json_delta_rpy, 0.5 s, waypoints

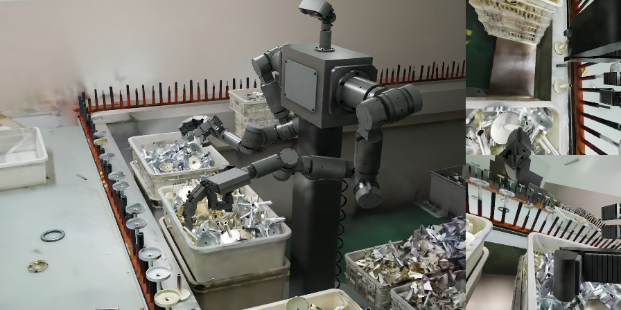R 365 -429 268, 93 1 -35, 9 96 28, 124, tips -60 -28 152, -103 -170 146, -79 -190 142, -6 -90 64. L 469 228 235, -6 -9 -99, 84 53 -10, 128, tips -62 47 147, -94 190 126, -73 217 120, -11 105 32. Camera 940 1680 986, -32 -88 -34, -94 34 0

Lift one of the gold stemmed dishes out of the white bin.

{"right": {"position": {"x": -1.0, "y": 0.8, "z": -2.7}}, "left": {"position": {"x": -29.6, "y": -17.8, "z": 0.6}, "rotation": {"roll": -7.9, "pitch": 6.3, "yaw": 6.5}, "grip": 1.00, "thumb": {"thumb_x": 0.3, "thumb_y": 0.0, "thumb_z": -0.1}, "index": {"index_x": -0.2, "index_y": 0.3, "index_z": -0.1}, "middle": {"middle_x": -0.3, "middle_y": 0.5, "middle_z": -0.2}, "ring": {"ring_x": 0.0, "ring_y": 0.0, "ring_z": -0.1}}}
